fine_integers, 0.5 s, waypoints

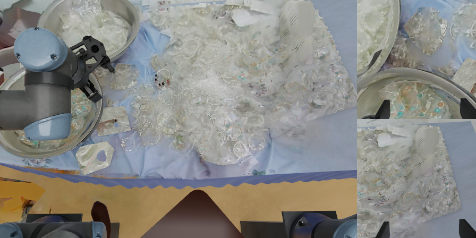R 376 -446 427, 49 -1 -87, 1 -100 2, 87. L 443 289 164, 36 13 -92, -69 -62 -36, 88. Camera 65 17 766, 39 -1 -92, -1 -100 1
37554,-44610,42711,30296,263,7856,8732,44315,28888,16418,-25713,11905,-4049,8760

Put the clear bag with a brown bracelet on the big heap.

37554,-44610,42711,30296,264,7856,8732,35592,18325,5795,-20384,16514,-3475,8760
